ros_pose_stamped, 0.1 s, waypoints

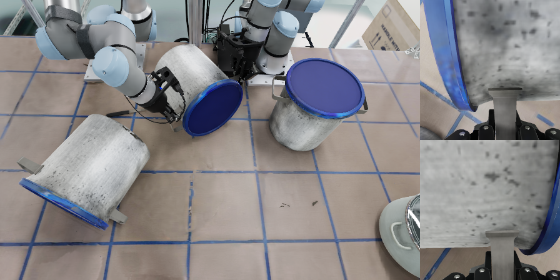R 404 -67 145, -20 40 -90, 85 53 5, 23. L 257 159 169, 15 -15 -98, -85 -53 -5, 21. Camera 867 4 795, -49 6 -87, 2 100 6
right_pose: {position: {x: 0.4040, y: -0.0671, z: 0.1454}, orientation: {x: -0.465, y: -0.855, z: -0.132, w: 0.187}}
right_gripper: {position: 0.0229}
left_pose: {position: {x: 0.2573, y: 0.1590, z: 0.1690}, orientation: {x: 0.868, y: -0.485, z: 0.104, w: 0.028}}
left_gripper: {position: 0.0212}

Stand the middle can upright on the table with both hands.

right_pose: {position: {x: 0.4156, y: -0.0667, z: 0.1712}, orientation: {x: -0.465, y: -0.855, z: -0.133, w: 0.187}}
right_gripper: {position: 0.0000}
left_pose: {position: {x: 0.2672, y: 0.1586, z: 0.1924}, orientation: {x: 0.864, y: -0.487, z: 0.128, w: -0.004}}
left_gripper: {position: 0.0000}
